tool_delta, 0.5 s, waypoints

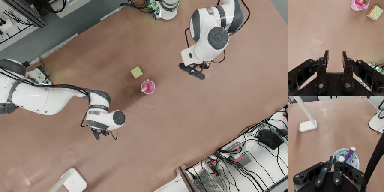R -278 1235 -135, -46 86 -21, -42 0 91, 8. L 236 976 209, 0 100 0, -89 0 46, 32. Camera 1382, 0 100 4, 100 0 0

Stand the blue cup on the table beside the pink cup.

R297535411507504488492 L503499503499500500501
